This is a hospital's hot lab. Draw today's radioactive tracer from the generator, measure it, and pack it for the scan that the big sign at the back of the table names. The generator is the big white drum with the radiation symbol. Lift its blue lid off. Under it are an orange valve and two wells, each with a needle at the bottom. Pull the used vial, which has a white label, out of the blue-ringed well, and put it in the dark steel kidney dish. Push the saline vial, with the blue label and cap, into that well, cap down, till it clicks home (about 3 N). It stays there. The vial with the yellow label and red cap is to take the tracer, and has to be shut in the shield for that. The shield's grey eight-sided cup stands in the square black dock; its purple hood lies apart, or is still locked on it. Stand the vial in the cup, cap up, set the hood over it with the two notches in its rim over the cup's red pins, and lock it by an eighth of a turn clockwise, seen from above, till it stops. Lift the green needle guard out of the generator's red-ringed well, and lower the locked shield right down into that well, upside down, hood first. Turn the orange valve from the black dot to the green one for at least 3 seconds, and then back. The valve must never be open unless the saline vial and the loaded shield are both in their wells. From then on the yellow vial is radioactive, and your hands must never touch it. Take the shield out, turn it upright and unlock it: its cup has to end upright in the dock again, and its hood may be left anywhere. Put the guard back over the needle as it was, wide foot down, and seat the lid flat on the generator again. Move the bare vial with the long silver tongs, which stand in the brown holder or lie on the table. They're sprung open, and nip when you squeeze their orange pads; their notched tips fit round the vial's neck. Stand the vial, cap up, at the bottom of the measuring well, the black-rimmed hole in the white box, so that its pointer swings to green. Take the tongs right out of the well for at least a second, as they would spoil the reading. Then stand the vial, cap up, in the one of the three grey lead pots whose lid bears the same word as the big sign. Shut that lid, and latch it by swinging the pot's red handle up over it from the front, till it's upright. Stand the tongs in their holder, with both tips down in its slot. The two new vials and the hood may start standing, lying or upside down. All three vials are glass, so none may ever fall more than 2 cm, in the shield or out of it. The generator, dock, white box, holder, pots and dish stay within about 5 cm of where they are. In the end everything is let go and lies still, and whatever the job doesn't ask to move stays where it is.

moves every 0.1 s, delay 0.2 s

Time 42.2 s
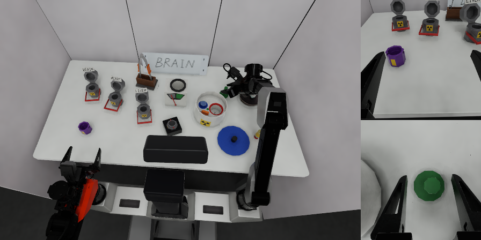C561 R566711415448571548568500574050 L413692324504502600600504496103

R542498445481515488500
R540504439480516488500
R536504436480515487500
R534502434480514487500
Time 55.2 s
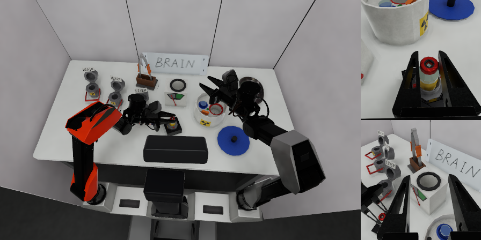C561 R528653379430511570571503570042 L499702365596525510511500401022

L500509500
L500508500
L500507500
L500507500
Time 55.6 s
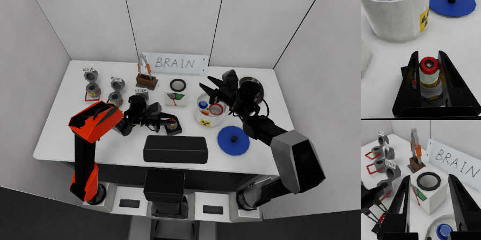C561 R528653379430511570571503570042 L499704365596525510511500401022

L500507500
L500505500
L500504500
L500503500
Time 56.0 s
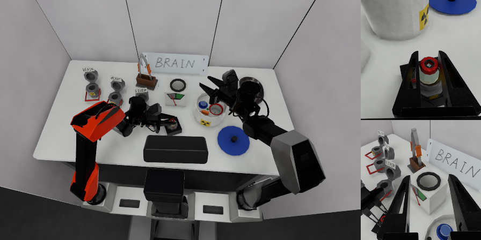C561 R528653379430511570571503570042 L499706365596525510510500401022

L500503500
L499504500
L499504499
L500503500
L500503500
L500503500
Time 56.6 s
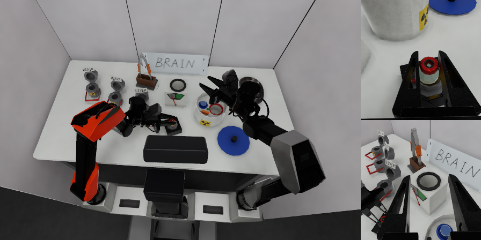C561 R528653379430511570571503570042 L499706365596525510510501401022

L500502500
L500500500
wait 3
L500500500500500500540
L500500500500500500540
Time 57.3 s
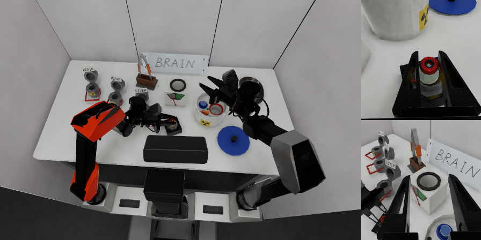C561 R528653379430511570571503570042 L499706365596525510510501401022

L500499499500500499540
L501497500501501499524
L501497500501501499510
L500497500
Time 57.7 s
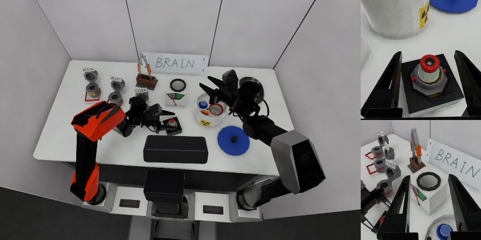C561 R528653379430511570571503570042 L499707365596526510511500401065

L500498499
hold
hold
L488492499
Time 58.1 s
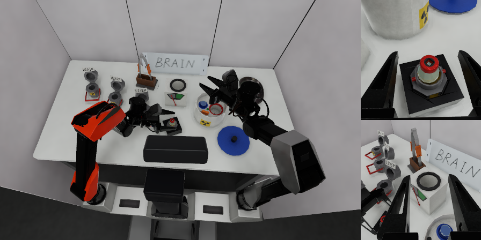C561 R528653379430511570571503570042 L499707365596525510510500401071

L476486498
L456481507500493502500
L443479515501487503500
L434481519500482505500
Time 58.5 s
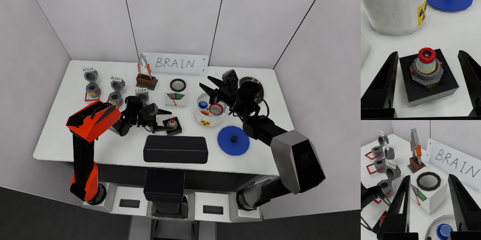C561 R528653379430511570571503570042 L493705365596527510510499401071

L430484520500479506500
L427487514499477507500
L426489508499477507500
L426490498498477507500
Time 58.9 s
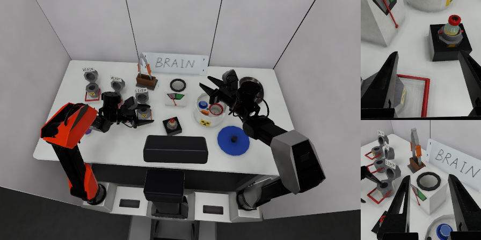C561 R528653379430511570571503570042 L469701371589535530533498406071

L426491492497476507500
L428493483496476507500
L430494476496475508500
L433498469494473508500
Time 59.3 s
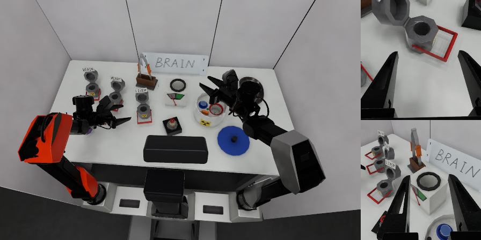C561 R528653379430511570571503570042 L440700371572546552560497420071

L435501465494472508500
L435510472492471508500
L433518480490469507500
L441523489490473505500
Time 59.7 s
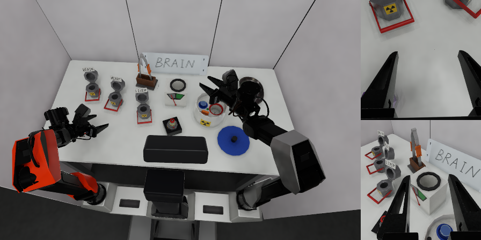C561 R528653379430511570571503570042 L414702360544559568585498447071

L450525494490477503500
L472517498494488501500
L491509499497496499500
L498504499
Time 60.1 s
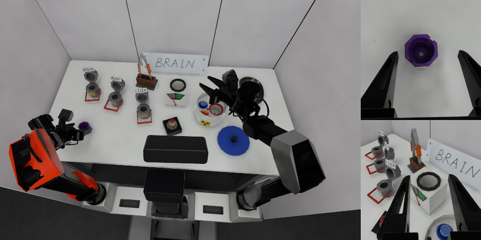C561 R528653379430511570571503570042 L393709356516569571597501477071

L499502499
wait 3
L502513508
L504525517499501500500
L508529515498502499500
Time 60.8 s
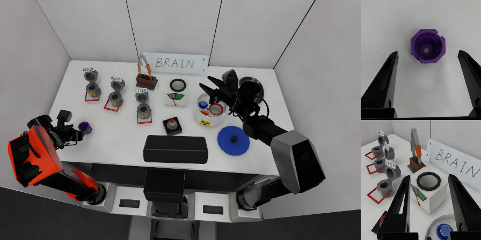C561 R528653379430511570571503570042 L391711357514569571598501480071

L508527511497502499500
L505517505497501499500
L504509501
L502503500
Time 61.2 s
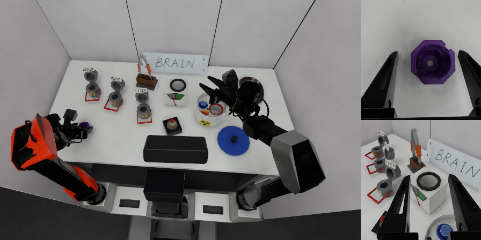C561 R528653379430511570571503570042 L393719362514570570598501479071

hold
hold
hold
hold
hold
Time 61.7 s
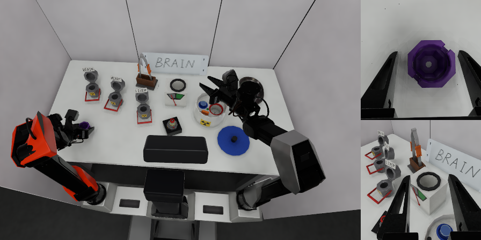C561 R528653379430511570571503570042 L393720362514570569598500479071

hold
R500500500500500500524 L500500500500500500460
R500500500500500500524 L500500500500500500460
R500500500500500500513 L500500500500500500460
L500500500500500500460
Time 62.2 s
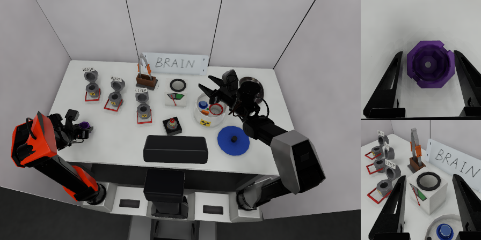C561 R528653379430511570571503570058 L393720362515571569598500479053

L500500500500500500460
L500500500500500500460
hold
R481506494491501509500 L502488501500500498490
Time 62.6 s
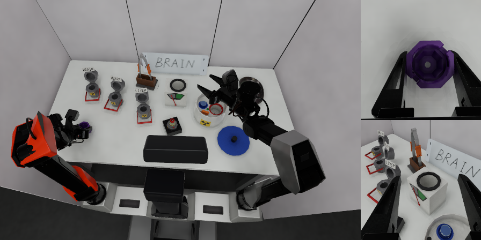C561 R528653379430511570571503570065 L393720362515571569598500479048

R463511487483502517500 L503475502500499497490
R444517474478499523500 L518466515502493485490
R437521467474500526500 L532462528505487474490
R436522459473500527500 L544467529502489468490
R437522453473499527500 L548472526498490466490
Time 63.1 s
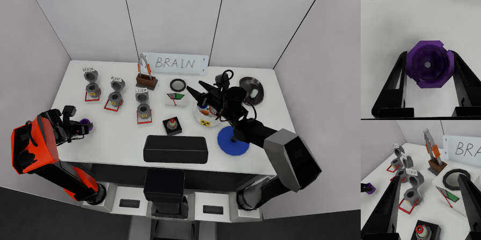C561 R515656374431508572568540561065 L398713365520569569598482490048

R448519454476498523500 L551474522495491465490
R457516457480498519500 L554474519493493465490
R476509474490498510500 L555474514489495466490
R490505488498498501500 L556473510487496467490
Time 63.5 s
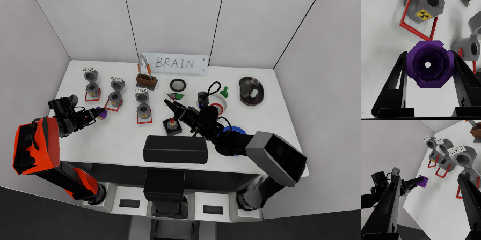C561 R494663359430507571545581537065 L417702374539558571576436510048

R499502499 L557473505484498467490
L557473501482499468490
L556472497479500470490
L556472492478502471490
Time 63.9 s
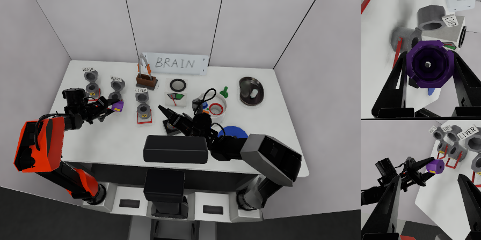C561 R489664354428507569540585533065 L438691377560549563534413535048

L555471487476503473490
L554472484474504475490
L552471480472505477490
L550471477470507479490
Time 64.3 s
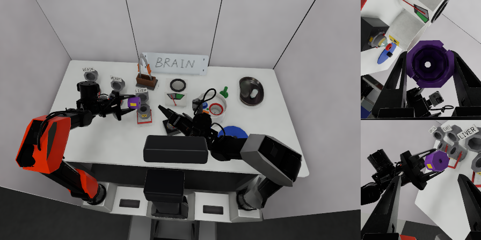C561 R489664354428507569540585533065 L460680373578541547498426567048

L543474477474507483490
L536479479477507487490
L520488487488505493490
L508495496498502498490
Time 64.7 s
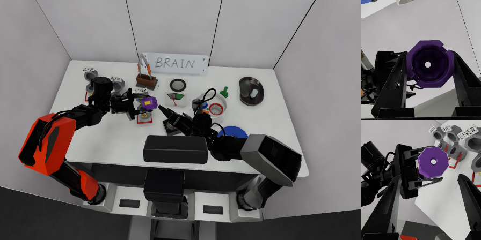C561 R489664354428507569540585533065 L477670364591533526487463592048

hold
hold
hold
hold
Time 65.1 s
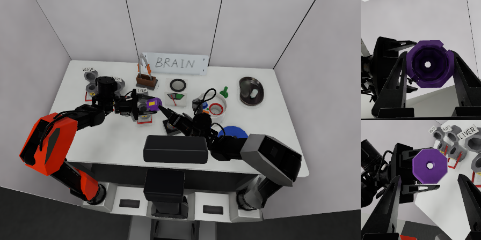C561 R489664354428507569540585533065 L481668362593531521488470595048

R490504505499499501500
R480507510498498502500
R476508516
R477507519
R483504517
R487504513
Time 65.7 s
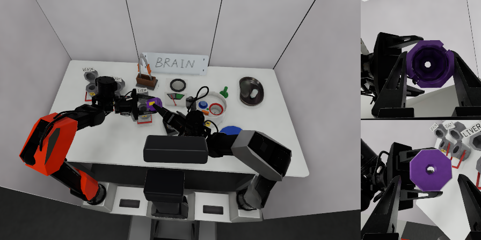C561 R483666358427507568539586533065 L481668362593530521488469594048

R493502507
R497501503
hold
hold
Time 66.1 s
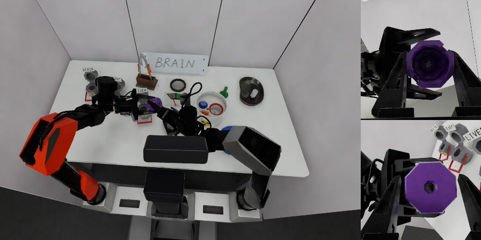C561 R479667362427507568539586532065 L481668362593530521488469594048

R500498501
R500498501
hold
hold
hold
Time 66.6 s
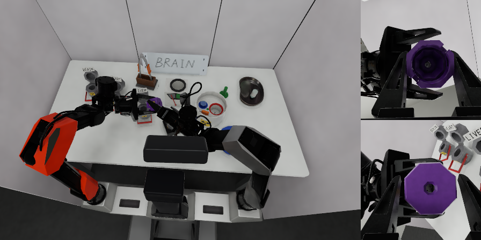C561 R479667362427507568539586532065 L481668362593530521488469594048

R502498501
R504496502
R504497502
R502497501
R501498499
R501498499
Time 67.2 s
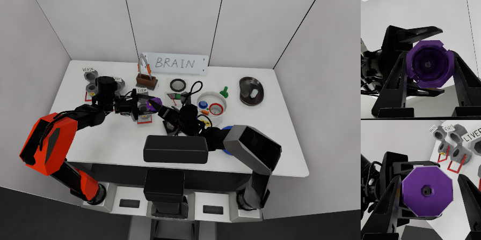C561 R479667363427508568539586532065 L481668362593530521488469594048

R501498499
hold
hold
hold
hold
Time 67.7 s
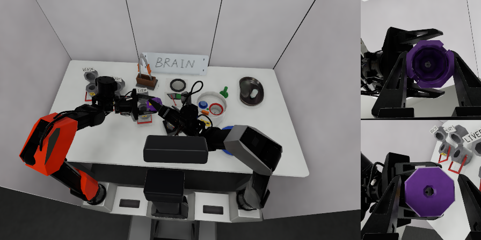C561 R480667363427507568539586532065 L481668362593530521488469594048

hold
R500500500500500500460
R499500500500500500460
R499500500500500500460
R500501500500501499460
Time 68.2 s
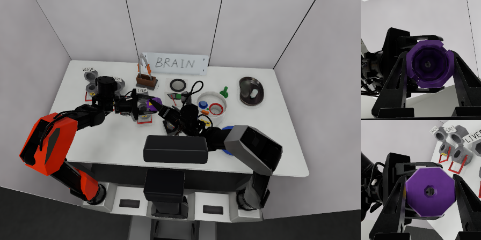C561 R480666363427507568539586532050 L481668362593530521488469594048

R500502500500501499460
R500501500499500500460
hold
hold
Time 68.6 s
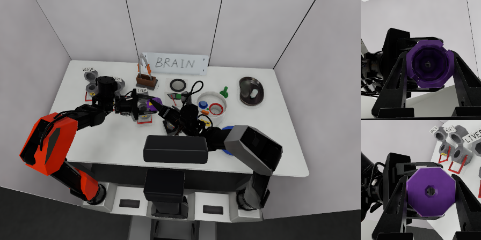C561 R480667363427507568539586532048 L481668362593530521488469594048

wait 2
L500500500500500500515
L500500500500500500515
L500500500500500500513
R500498501
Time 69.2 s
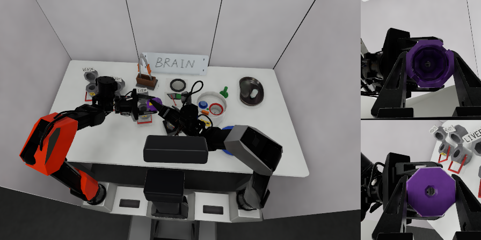C561 R480667363427508568539586532048 L481668362593530521488469594054

R500498501
hold
hold
L487496497
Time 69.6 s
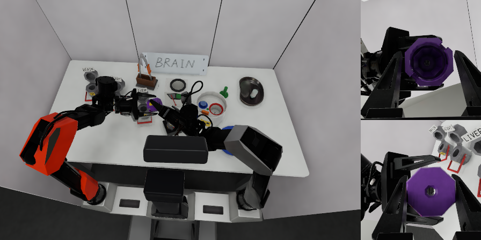C561 R480667363427508568539586532048 L481668362593530521488469594062

L474492494
L463479499506498502500
L459468503511496504500
R497514503506496484490 L463451511520494509500
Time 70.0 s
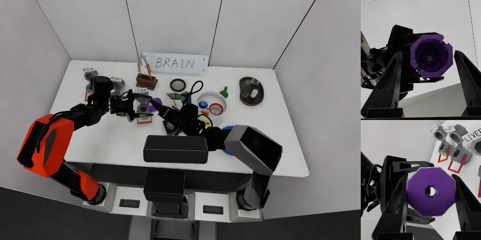C561 R480667363427508568539586532048 L475667360593532520490470595062

R494527507512491469490 L469441516527493514500
R495532508512487464490 L475442510527494514500
R497533508512485464490 L477451502522495513500
R501531506511482466490 L486472499512497508500
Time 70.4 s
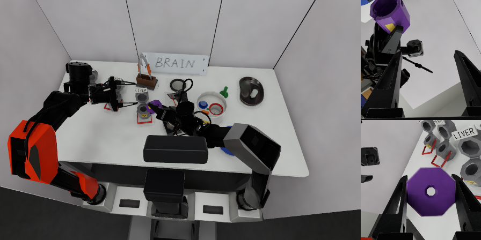C561 R478673363425522562558568545048 L463650364586537535492442581062

R503530503510480467490 L494488500504498502500
R507529501509478469490
R508527498508475470490 L499502502
R510522497506477475490 L499502501
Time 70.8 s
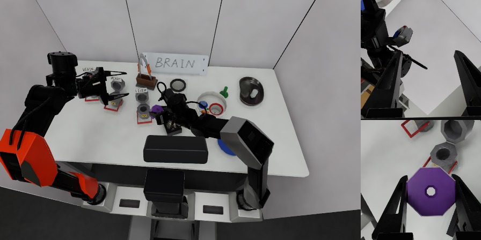C561 R479686364427550547564526572048 L458639364582538544495429571062

R510518496504479480490 L499502501
R506510498502489489490
R502503501500498497490
hold
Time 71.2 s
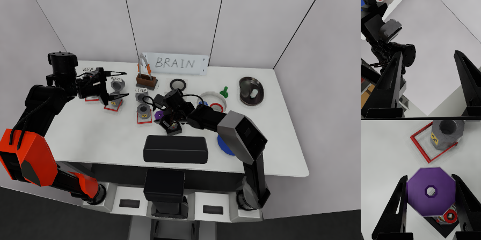C561 R483694362435570530542500591048 L458639364581538544495430571062

hold
hold
R515500504
R529500506500501499490
R536508508
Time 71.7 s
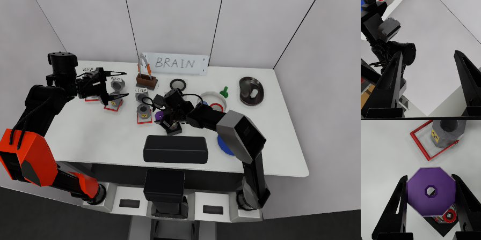C561 R483695362435570529541500591048 L458640364581538544495430571062

R532513506500502501490
R520520502
R509524500
R501515499
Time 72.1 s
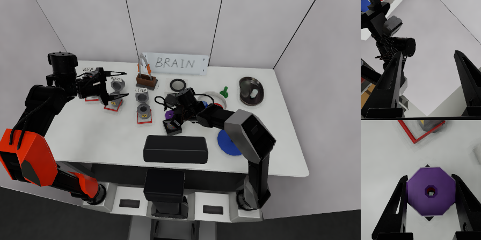C561 R494699365436571531543500590048 L458640364581538544494430571062

R500508498
R500503498
hold
hold
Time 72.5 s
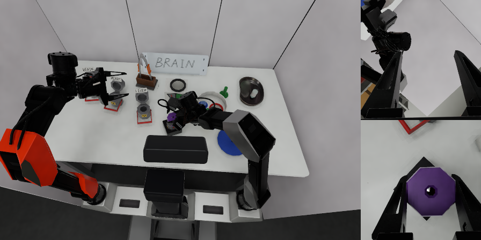C561 R496703365436571531544500590048 L458640364581538544494430571062

hold
R499502498
R499505497
R499504497
R500506497
R499507499
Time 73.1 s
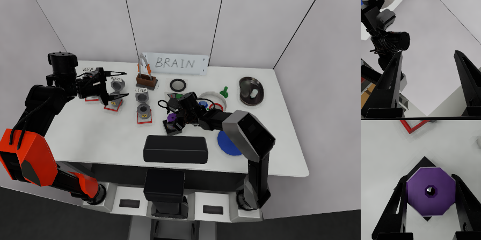C561 R496704365436571531544500590048 L458640364581538544494430571062

R499509499
R498509500
R498510500
R499509499
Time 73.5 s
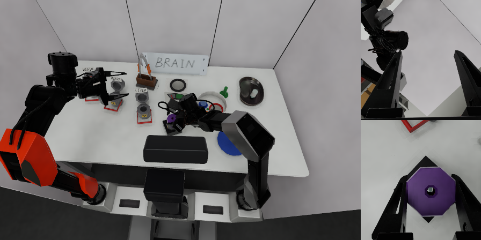C561 R495706365436570531543500590048 L458640364581538544494430571062

R500508499
R500507500
R500507500
R500506499
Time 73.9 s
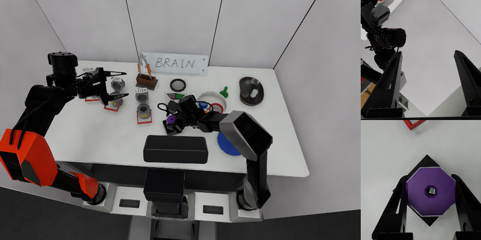C561 R495708365436570531543500590048 L458640364581538544494430571062

R501503499
R501502499
R501503499
R501503499
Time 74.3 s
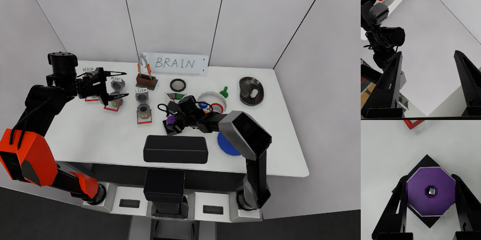C561 R495709365435570531543500590048 L458640364581538544494430571062

R501502499
R501502499
R500502500
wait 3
R501500500499508499490
R501499501499517499490
R500498501500523499490
R501499500501527500490
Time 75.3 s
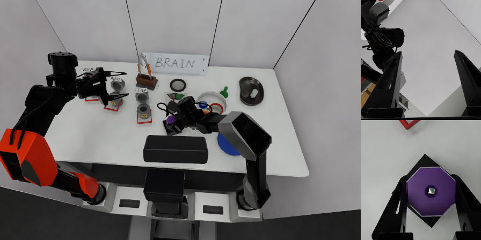C561 R495709365439571536551501586048 L458640364581538544494430571062

R500499500501528500490
R499499499501528500490
R500500499500528499490
R500500499500528499490
